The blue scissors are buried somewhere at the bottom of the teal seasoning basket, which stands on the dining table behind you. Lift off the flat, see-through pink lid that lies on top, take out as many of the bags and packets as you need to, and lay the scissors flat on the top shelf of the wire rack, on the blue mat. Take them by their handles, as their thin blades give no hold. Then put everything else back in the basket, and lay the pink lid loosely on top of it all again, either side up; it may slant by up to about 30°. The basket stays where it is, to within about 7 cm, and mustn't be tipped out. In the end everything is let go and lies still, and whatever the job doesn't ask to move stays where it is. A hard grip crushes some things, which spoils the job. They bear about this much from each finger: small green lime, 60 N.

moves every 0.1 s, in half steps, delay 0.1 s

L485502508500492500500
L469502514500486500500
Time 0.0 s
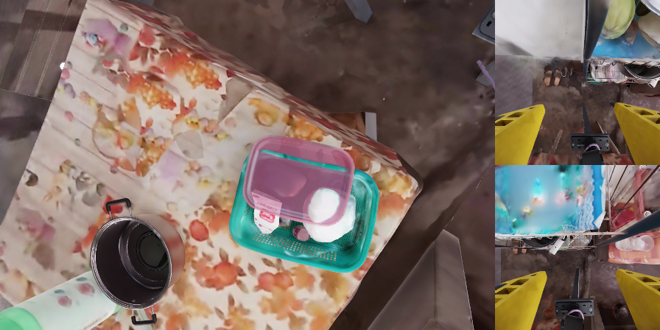C612 R598653338524588541586500449095 L478653407522588542588501452095

L429506529503468500500
L394508541504454499500
L353512540504438499500
L332510535507430499500
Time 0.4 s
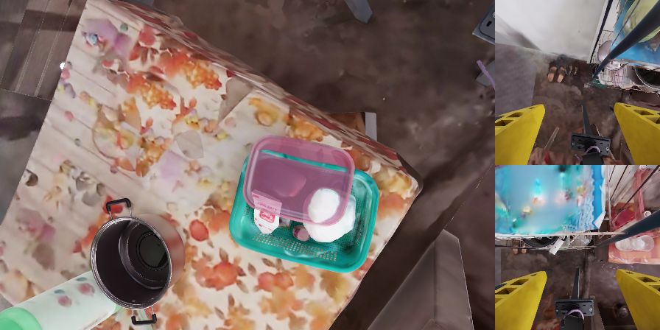C612 R598653338524588541586500449095 L465654412514588546595501469095

L319510517507424499495
L318510504508426500495
L320510482508426500500
L319512466508426503500
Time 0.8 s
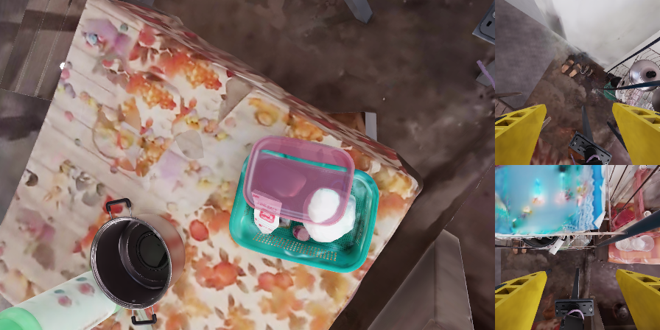C612 R598653338524588541586500449095 L435656413493586550599502511090

L325512445507428502500
L330510430507428505500
L339510410507428505500
L347512398507430505500
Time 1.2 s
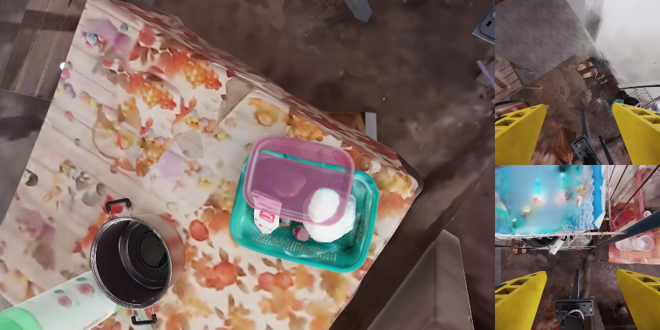C612 R598653338524588541586500449095 L402658401469584544583502556090

L359512382507430505494
L368510371505430506494
L386512358505432506500
L398512347505432506500
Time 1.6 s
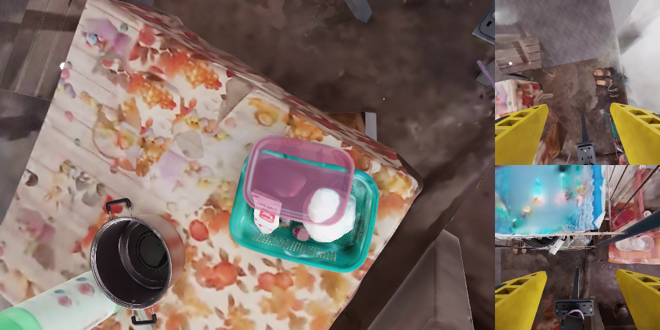C612 R598653338524588541586500449095 L382660382454583531558502581085

L417514335504432507500
L429510330504432507500
L447510324502434509500
L462506319502434509500
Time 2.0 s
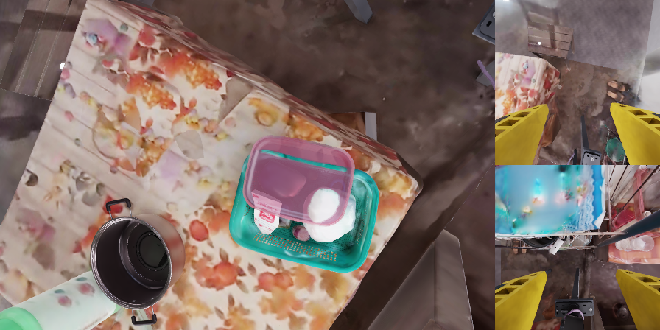C612 R598653338524588541586500449095 L369663353443582512522501597085

L482510315501434507495
L496510316501434507495
L516512317500436508500
L528512319498436507500
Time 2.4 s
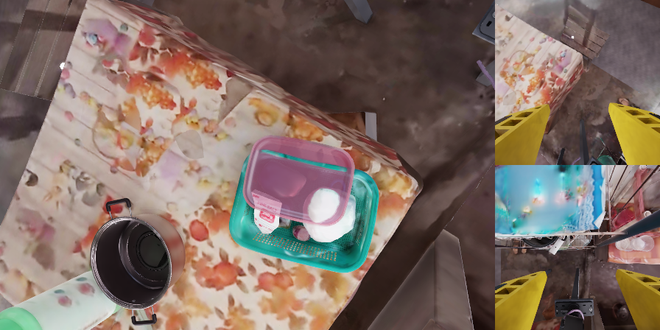C612 R598653338524588541586500449095 L368664318441580487479501598080

L548512323498436507500
L561508325497436508500
L569510347498442507500
L570508365498448507500
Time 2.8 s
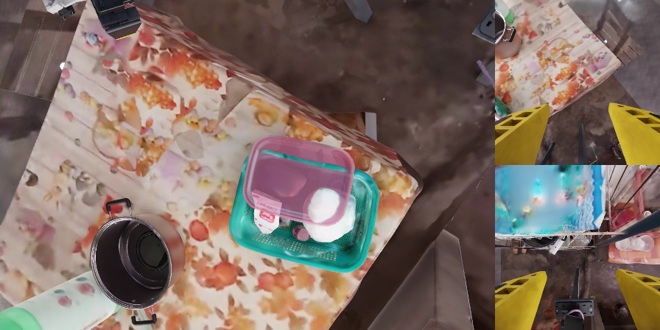C612 R598653338524588541586500449095 L378666288448578465445501584080

L552504405497462505500
L538506434498474504500
L517504466498486504500
L504504483500494503500
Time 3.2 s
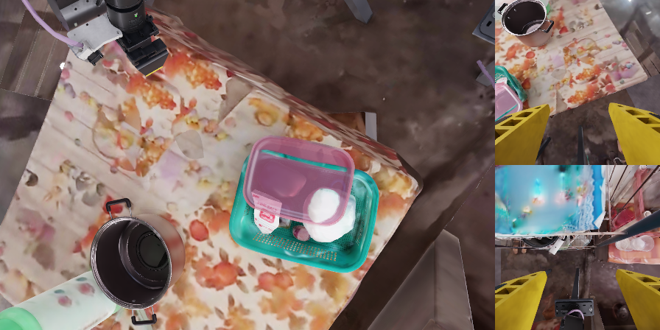C612 R598653338524588541586500449095 L386667276453577456432501574080

L500504492
L499502493
L499502493
L499502493
L499504496
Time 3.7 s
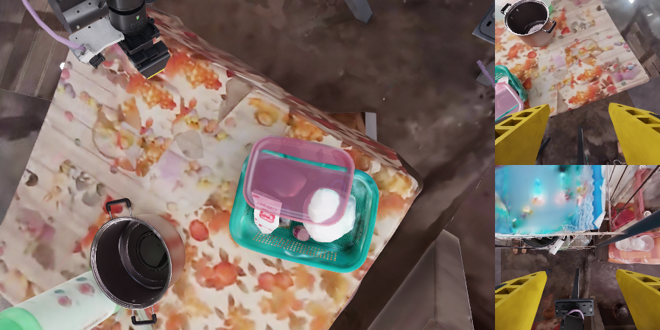C612 R598653338524588541586500449095 L386667275453576455431500573080

hold
hold
hold
hold
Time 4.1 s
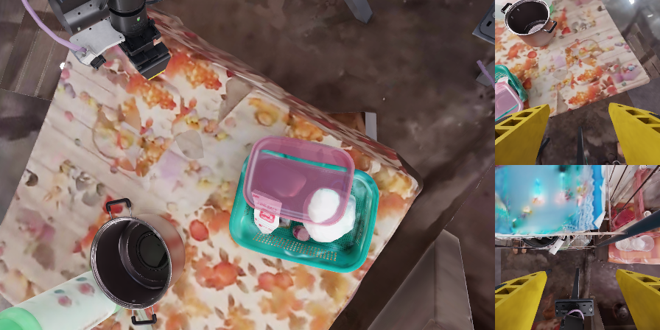C612 R598653338524588541586500449095 L386667275453576455431500572080

R484504509500494500500
R468510518499490501500
R424522536497476503500
R393526548500468503500
R350534546500456503500
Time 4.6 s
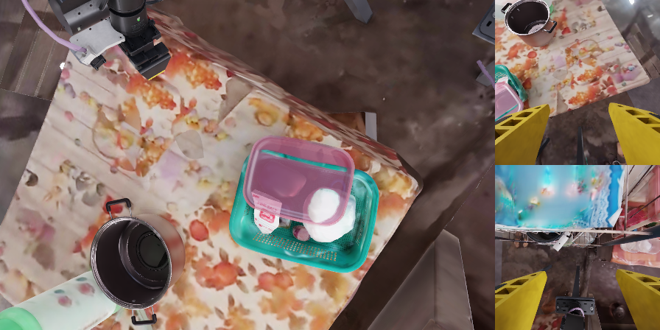C612 R587658343515590540592502462095 L386667275453576455431500572080

R328540539500452503500
R315544521500448503500
R314544508500448503500
R318538489501450504500
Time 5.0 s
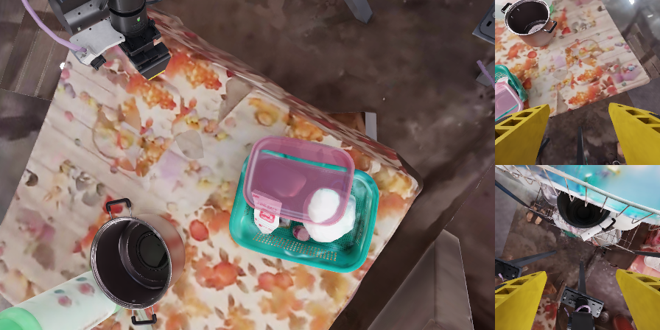C612 R558666346499592539600504494095 L386667275453576455431500572080

R317534476501450507500
R320528452501448510500
R319526436499448511500
R330524406499446511500
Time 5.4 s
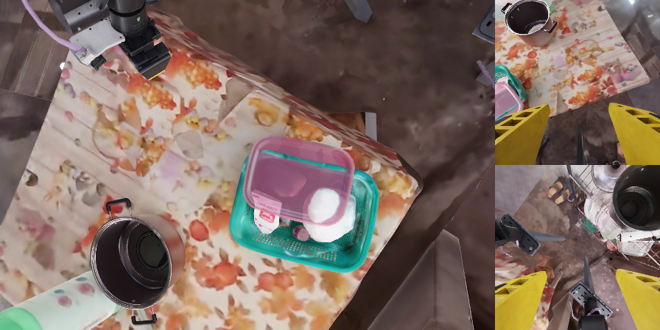C612 R526673338483594531595507532095 L386667275453576455431500572080

R338522388497446511500
R357520368495450510500
R368516358494452508500
R375512349493456507500
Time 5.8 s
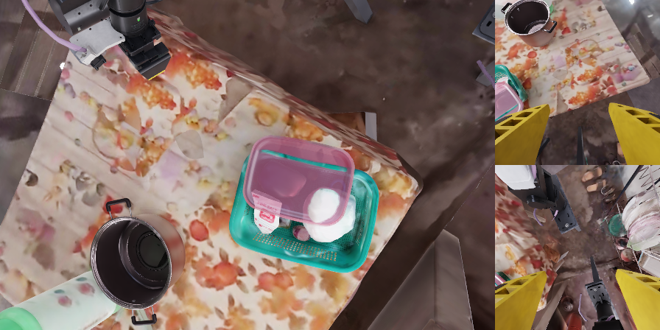C612 R500678316470594517575512565095 L386667275453576455431500572080

R380506345493462504500
R386494337497468505500
R387476332499474511500
R402468322498478515500
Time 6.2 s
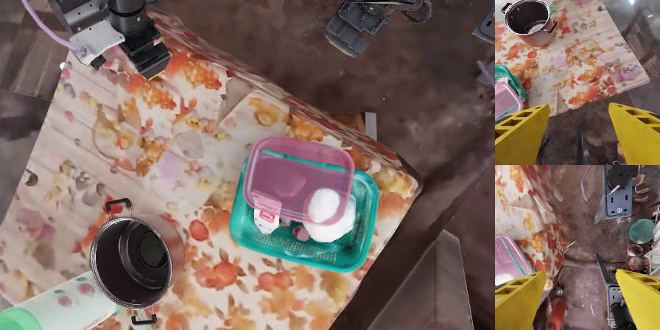C612 R482681286470595503552514585095 L386667275453576455431500572080

R419470317496484514500
R444474311495488512492
R459476311495490512492
R483478311495494512490
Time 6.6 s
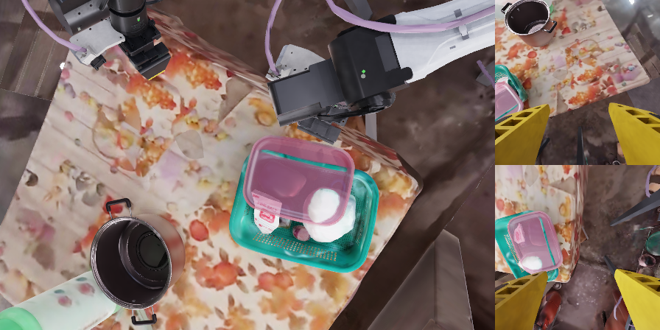C612 R472679248467594494532518593088 L386667275453576455431500572080

R498478311495496512494
R512482334494498511493
R521488355494500508495
R519492405495506507500
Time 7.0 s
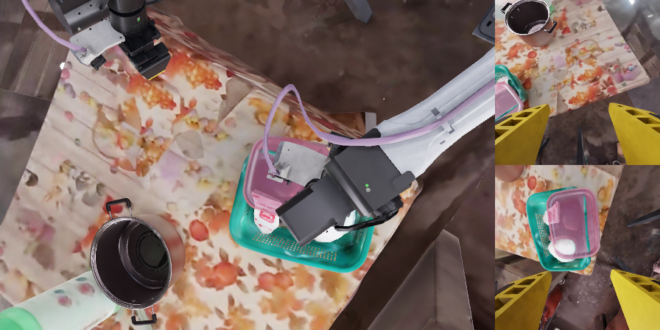C612 R474678220465593487522522595079 L386667275453576455431500572080

R512492436498508507500
R502492472501508507500
R492490491501508507500
R490492501503508506500
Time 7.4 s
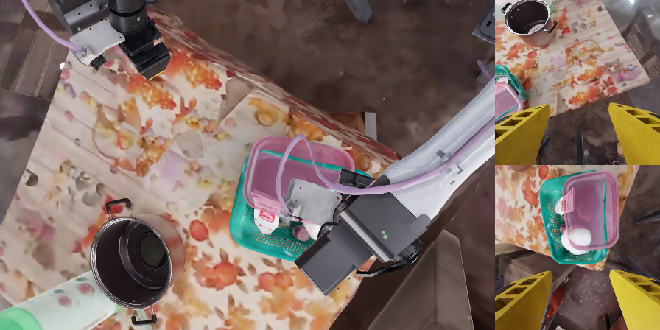C612 R478678209464592485522524595078 L386667275453576455431500572080

R489492502503506506500
R489492502503506506500
R490492501503504506500
R492494500501504504500
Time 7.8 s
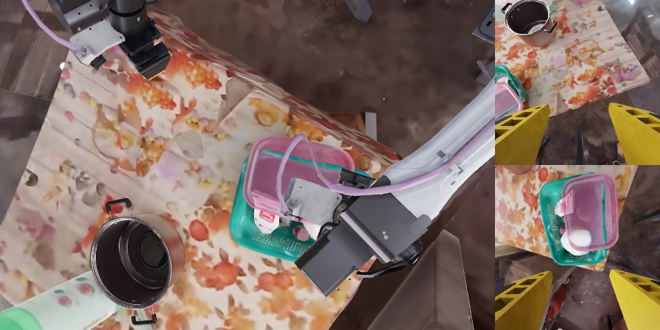C612 R477677209463592486523524594078 L386667275453576455431500572080

R494498500
hold
hold
hold
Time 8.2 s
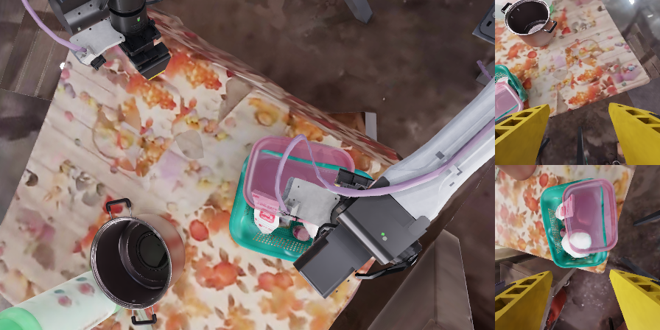C612 R476677209461591487524524594078 L386667275453576455431500572080

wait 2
L503506489496498496500
L504514478489498491500
L511536450478496479500
L518550425466494468500
L532564398453492454500
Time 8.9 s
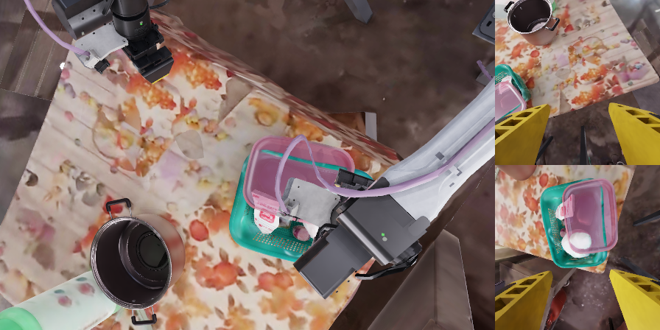C612 R476677209461591487524524594078 L387671272458577452430507571080

L545568382444490443500
L560564382438488434500
L570554383436486429500
L582542400439484423500
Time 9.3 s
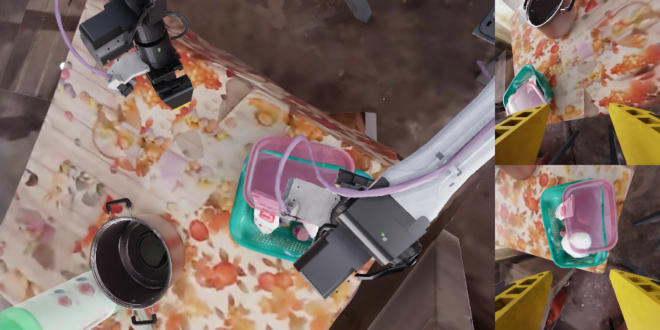C612 R476677209461591487524524594078 L395688258483575436435541564080

L590532411441482422500
L600522432449478419500
L606516448454474418500
L600502467460472426500
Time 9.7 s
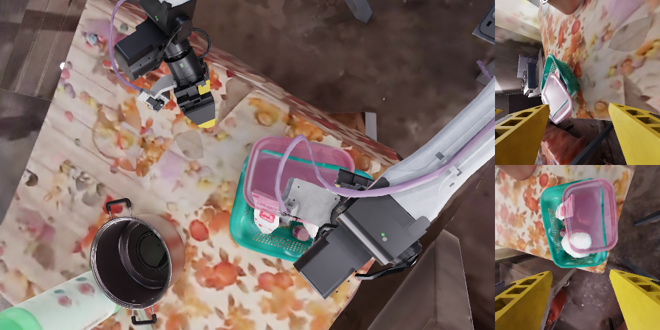C612 R476677209461591487524524594078 L409700248515559421456576548080

L592494482466472432500
L569482490472476447500
L551478494477480462500
L530474495483486478500
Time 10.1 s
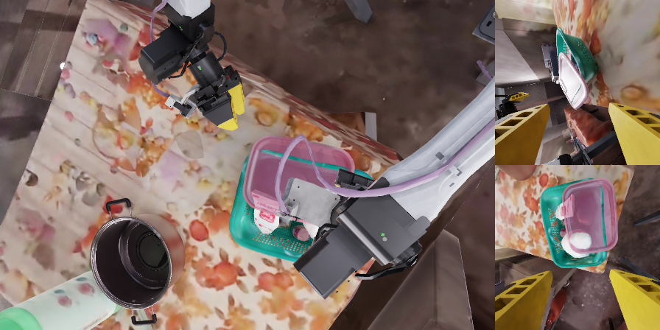C612 R476677209461591487524524594078 L422704246540540417480592535080

L517478495488490487500
L510482496492494494500
L506488497495494494500
L506492497496496496500
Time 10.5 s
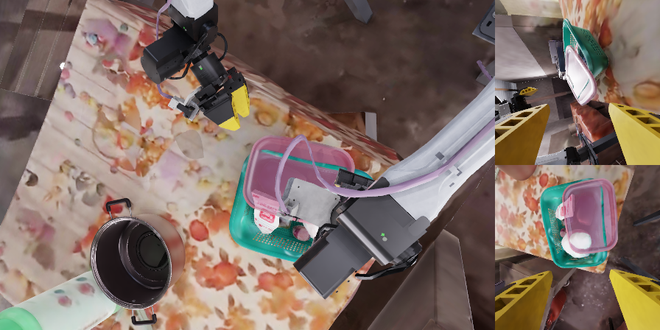C612 R476677209461591487524524594078 L424702246544534417485594530080

L504492499496496496500
L504494499
L501496499
hold
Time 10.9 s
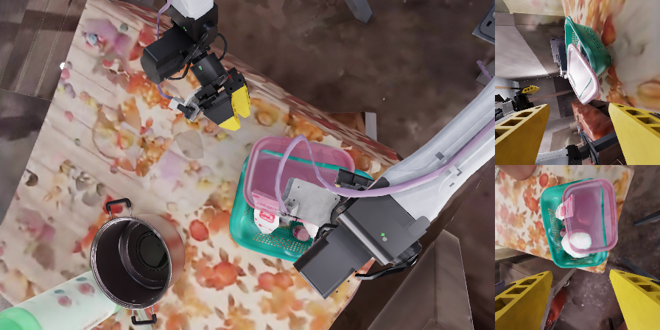C612 R476677209461591487524524594078 L425701245546532417486595528080

hold
hold
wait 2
L499506496499500501495
L502512493497500500495
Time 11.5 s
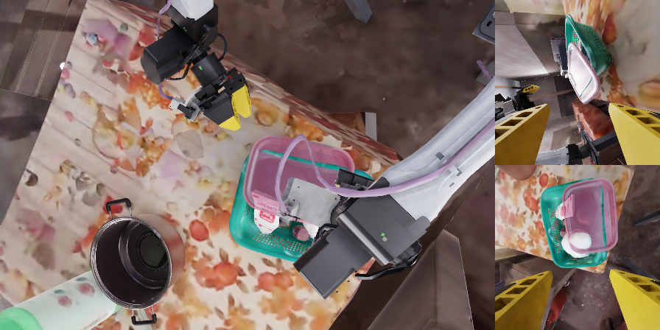C612 R476677209461591487524524594078 L425701245547531417487595528078

L508528485496500498495
L512538481493500498500
L523544474490500495500
L524538467488500495500
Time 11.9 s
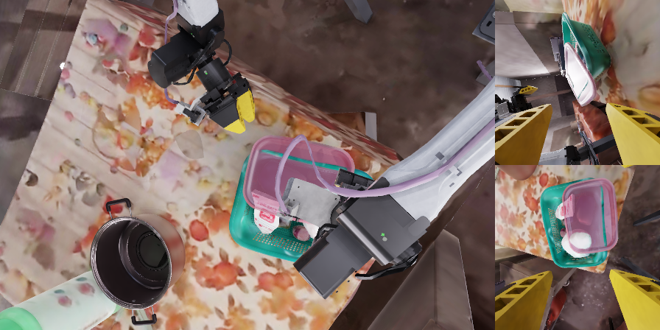C612 R476677209461591487524524594078 L426706243548529417488596527073

L525518456485500498500
L524500449483502499495
L517484453482506500485
L508478458482508498487
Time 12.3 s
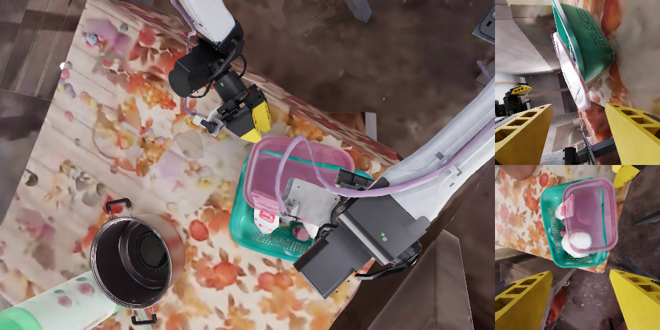C612 R476677209461591487524524594078 L433712238552523418492597522067

L497474473482510498476
L491474484483510496481
L489472491483508496470
L490472495485508495479
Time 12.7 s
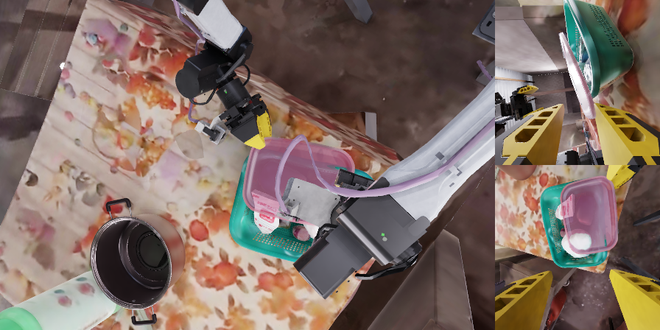C612 R476677209461591487524524594078 L434708233551514415495599514030

L493474498488506495478
L494476503488504495488
L494482503489504497488
L494488503492504497494
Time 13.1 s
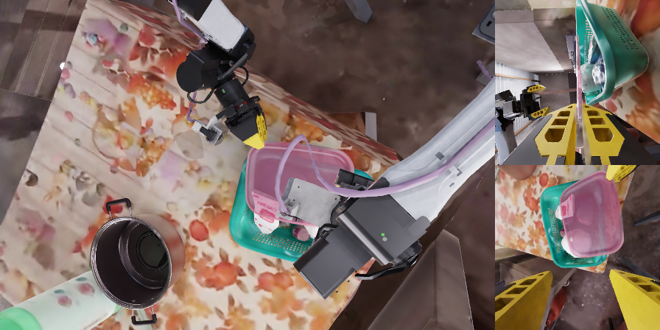C612 R476677209461591487524524594078 L434705233551508414498600508003

L496494504496504498500
L494492503
L494494503
L496496501
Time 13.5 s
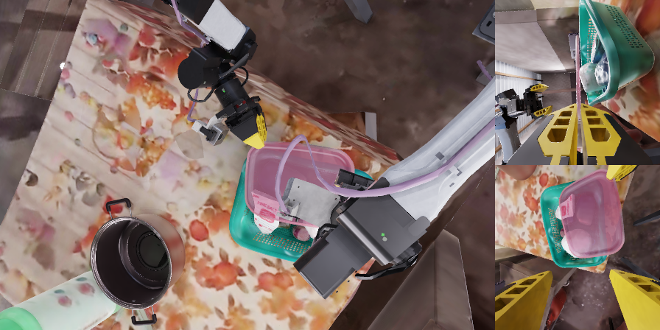C612 R476677209461591487524524594078 L434705233551507414499600507002

L496496501
L494496503
L493496501
L496496498
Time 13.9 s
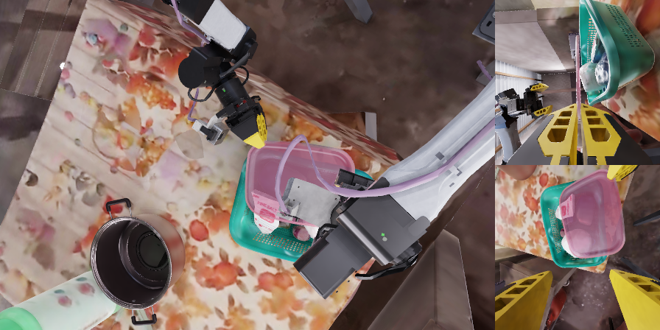C612 R476677209461591487524524594078 L434705233551506414499600507002

L495496497
L496496498
L497498500
hold
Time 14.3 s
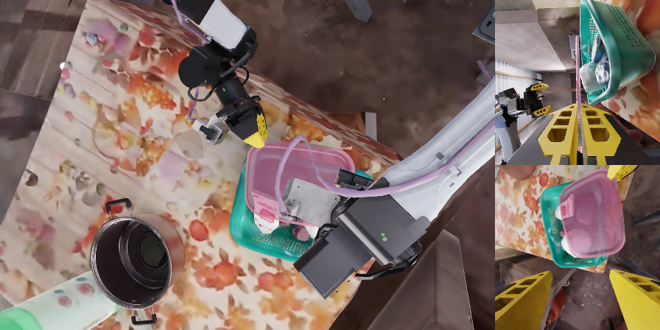C612 R476677209461591487524524594078 L434704233551506414499600506002

hold
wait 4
L490492501500502500498
L483486502499504501498
L456476510500512500498
